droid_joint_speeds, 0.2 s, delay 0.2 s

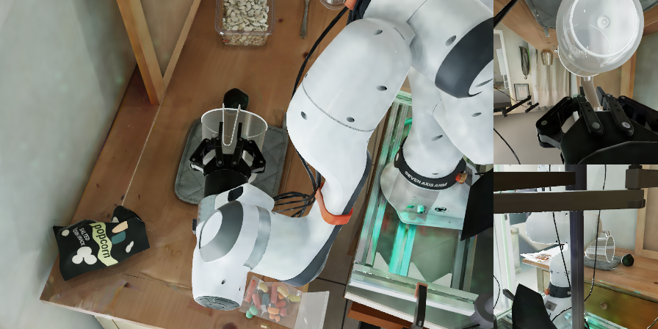R joints 42 16 11 -129 -55 74 154, 381 123 160, 25 -96 -14, 97 25 0, 29. Camera 172 698 1122, 14 -47 -87, -96 -29 0

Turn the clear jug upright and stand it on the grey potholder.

[-0.32, -0.82, -0.09, -0.34, 0.50, 0.98, -0.60, 0.67]
